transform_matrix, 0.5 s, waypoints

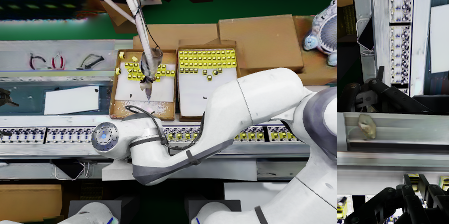R 258 94 -6, -2 -1 -100, -3 100 -1, 17. L 338 433 201, 0 0 -100, 100 0 0, 88. Camera 191 -54 762, 29 1 -96, 0 -100 -1
right matrix: -0.999 -0.032 -0.017 0.258 -0.032 0.999 -0.010 0.094 0.017 -0.010 -1.000 -0.006; gripper: 0.017
left matrix: -0.005 1.000 -0.003 0.338 1.000 0.005 0.001 0.433 0.001 -0.003 -1.000 0.201; gripper: 0.088

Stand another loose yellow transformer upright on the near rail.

right matrix: -1.000 -0.008 -0.001 0.266 -0.008 1.000 0.006 0.108 0.001 0.006 -1.000 -0.009; gripper: 0.000
left matrix: -0.004 1.000 -0.003 0.338 1.000 0.004 0.001 0.433 0.001 -0.003 -1.000 0.201
